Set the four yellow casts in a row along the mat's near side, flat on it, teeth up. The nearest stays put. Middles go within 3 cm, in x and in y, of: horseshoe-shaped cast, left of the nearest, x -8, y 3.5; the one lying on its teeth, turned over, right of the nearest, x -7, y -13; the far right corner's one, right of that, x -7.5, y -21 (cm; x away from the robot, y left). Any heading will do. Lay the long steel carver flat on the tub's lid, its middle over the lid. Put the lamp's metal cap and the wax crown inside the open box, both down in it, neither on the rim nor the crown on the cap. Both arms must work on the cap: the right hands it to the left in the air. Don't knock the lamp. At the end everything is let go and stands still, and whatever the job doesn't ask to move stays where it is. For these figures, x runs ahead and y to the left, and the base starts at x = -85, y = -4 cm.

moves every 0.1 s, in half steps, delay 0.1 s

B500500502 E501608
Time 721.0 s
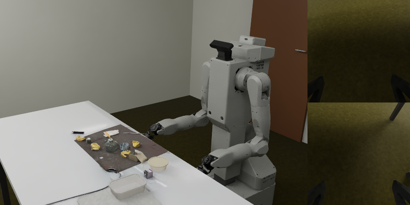C520 R464782771427560467448484584089e598753843 L546780644437558449446515583089e669753735 E500538

R503496495 E500609
R504496493 E500567
R502498494 E500512
R502498494
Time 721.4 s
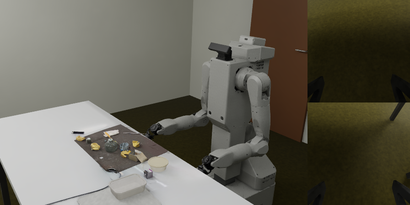C520 R464782771428560467448484584089e598753844 L547780643437558449446515583089e671753734 E500557

R502498494
R518474502497492498500 L526480519504510500500
R533452512496484495500 L550458537506522502500
R538430515494476494500 L566438550506530502500
R534428517494472494500 L572440551507532497500
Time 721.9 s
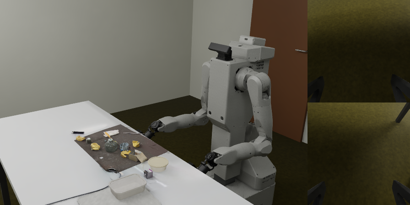C520 R469775771434561457439489578089e597752850 L552772650430559460457510590089e679751731 E500557

R529424507494470494500 L551432557508536498500
R526424500494470494500 L537426557507538500500
R523430494494470494500 L526426555506538502500
R520430491494470494500 L524428551506538502500
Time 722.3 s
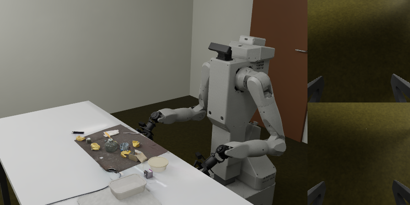C520 R475762770446562443425495566089e591749862 L559762662423561482479503598089e695747723 E500557

R514440493499476494500 L518442545503532495500
R509446494505482496500 L515454536499524487500
R508452491509484497500e432466542 L510454533495522485500e520462418
R510454488510482495500e405440570 L504452538497524486500e514458412
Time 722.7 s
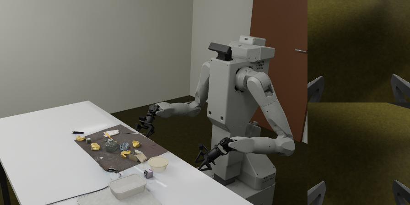C520 R478752769459565436416499553089e581743872 L563752671425566499499500600089e703741710 E500557

R508454491514482497500 L504448531494522487500
R502448501518484498500e344362616 L503448528493522486500
R507444497522480495500e327334612 L506450535491524480500e524330287
R516440494526476493500e314310603 L511444543492530476500e506300270
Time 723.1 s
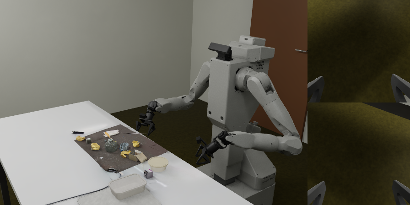C520 R480746766466568435411500546089e567733882 L563746677429570508511500599089e705731692 E500557

R513432499529476492500e308288590 L513434546490534472500e487272263
R509426504532474492500e306268579 L517426547487536468500e467248260
R507422507534474491500e308252564 L522424550488538464500e450226265
R506418513537474491500e314238551 L529418547486540460500e436206275
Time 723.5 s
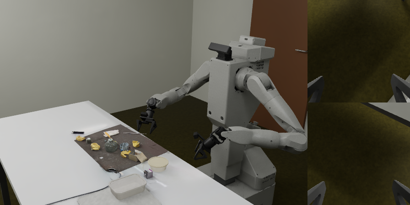C520 R484740761475573436407499535089e549718889 L561740685435574516524501597089e703717673 E500557

R502414518540474490500e321224537 L536414544483540456500e422188285
R505412522543472489500e325206527 L543412547484542451500e410164294
R504406527544472488500e332190517 L552404548480544449500e398140301
R503398533548470488500e335172508 L561398546477548444500e386112307
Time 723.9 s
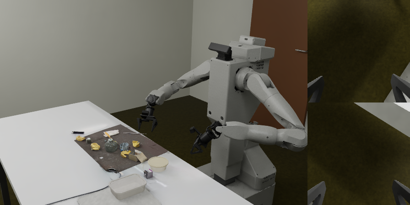C520 R486736756481576438404499528089e538707890 L558736691438576520533501594089e698708662 E500557

R501390539550468489500e341158502 L568390546470550443500e377084315
R498382544551464490500e347142497 L575382546465554439500e367058323
R491390554550470489500e364160500 L582390532465550439500e381070337
R495372556553462492500e370138492 L588374538460558441500e373052346
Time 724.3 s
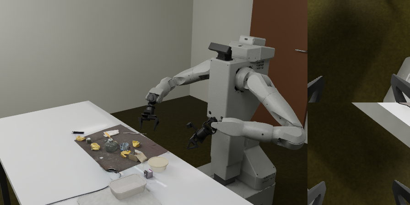C520 R490732751486578439402498520089e530698887 L555732698441577525542502591089e691702656 E500557

R479404572546478492500e394172510 L594404502466538442500e409088360
R480386571549470494500e397166500 L599388509456546438500e396064366
R480376571553462496500e401166491 L600380515454558442500e388060375
R470414583544480495500e424208508 L605418485457536441500e415096388
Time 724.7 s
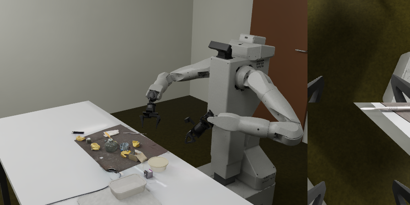C520 R493726748491581441401498511089e523687885 L553726704445579529550502587089e684693651 E500557

R472408577547472497500e426216497 L604414494455548445500e406100394
R469428580544476498500e436238499 L606436483456542443500e412118405
R468440579540480497500e447254501 L609448475454536442500e418130413
R471426567540470500500e445260489 L601436487453548448500e404134421
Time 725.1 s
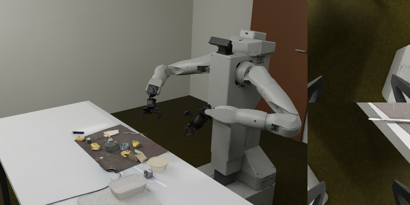C520 R495718748496584446400498505089e518671883 L553717709451581531556503583089e678679646 E500557

R468444565538474501500e454286490 L600456479453544448500e408158429
R467462562533478500500e463314488 L599478471454538449500e414184437
R469484559531482501500e470342490 L597498465456534450500e419208445
R469496551523486501500e479368491 L591514459453528451500e423234453
